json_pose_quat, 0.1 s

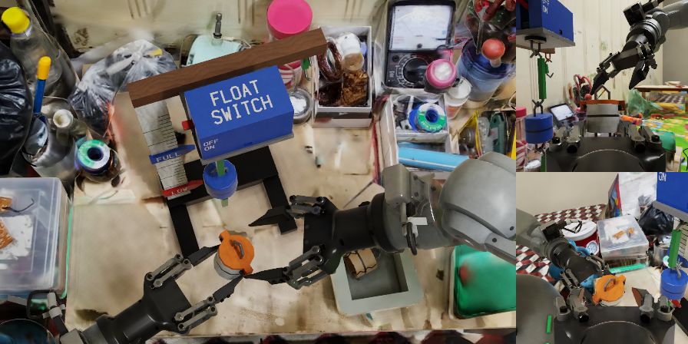R 346 -35 287, 0 84 -54, 98 -11 -17, 71. L 346 -6 238, 53 -85 0, -85 -53 -1, 46. Camera 121 -30 1148, 36 -2 -93, -4 -100 0
{"right": {"position": [0.346, -0.035, 0.287], "rotation": [0.372, -0.680, -0.554, -0.304], "gripper": 0.071}, "left": {"position": [0.346, -0.006, 0.238], "rotation": [0.341, 0.616, -0.345, 0.621], "gripper": 0.046}}

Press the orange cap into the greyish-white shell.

{"right": {"position": [0.352, -0.035, 0.283], "rotation": [0.399, -0.623, -0.602, -0.299], "gripper": 0.073}, "left": {"rotation": [0.341, 0.616, -0.345, 0.620], "gripper": 0.001}}
